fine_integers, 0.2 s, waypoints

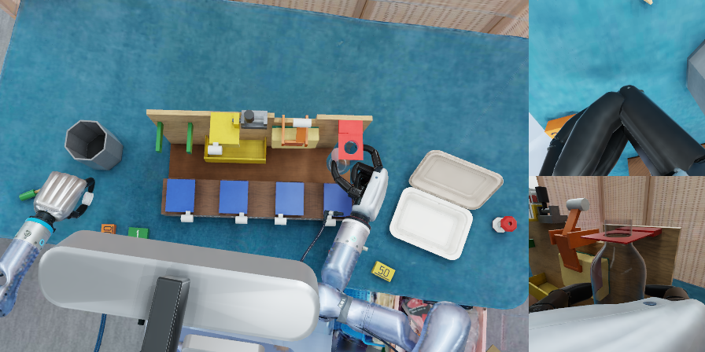R 456 -175 180, 74 67 1, 67 -74 -1, 55, tips -19 88 125, -34 129 146, -35 76 91, -47 74 74, -60 69 60. L 293 398 42, 0 -32 -95, 98 -17 5, 29, tips 9 94 118, 30 115 146, 31 83 91, 43 85 73, 56 79 58. Camera 228 -37 1107, 17 3 -98, 16 -99 0
45593,-17542,17952,-17840,-6786,-17858,5456,-1907,8768,12466,-3425,12863,14564,-3470,7627,9087,-4713,7419,7441,-6045,6939,5995,29335,39846,4165,22113,18479,-3015,2904,867,9447,11847,2993,11472,14579,3060,8327,9079,4302,8464,7280,5637,7872,5817

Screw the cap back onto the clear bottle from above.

45595,-17543,17954,-17838,-6796,-17848,3880,-1922,8716,12532,-3425,12851,14562,-3469,7627,9084,-4713,7419,7440,-6045,6939,5994,29833,37852,4741,24232,17969,-1426,2036,870,9444,11854,2992,11472,14579,3060,8327,9079,4302,8464,7280,5637,7872,5816
